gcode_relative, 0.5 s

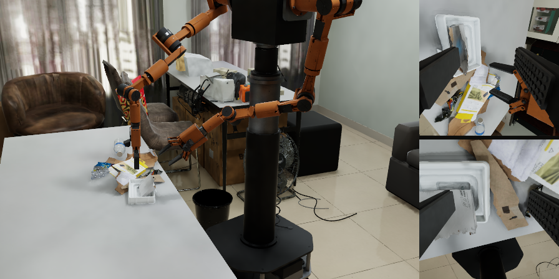R 542 -218 124, -3 -11 -99, -45 -88 11, 72. L 485 -65 191, 67 -43 -60, 59 -19 79, 57. Base. Camera 1364 1448 910, -56 -76 -34, -81 59 0

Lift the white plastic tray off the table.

T1 G91 G1 X1.8 Y0.5 Z-13.4 A0.2 B0.0 C-0.1 S46.3
T2 G91 G1 X-0.9 Y0.0 Z-3.8 A0.1 B0.2 C0.0 S56.5
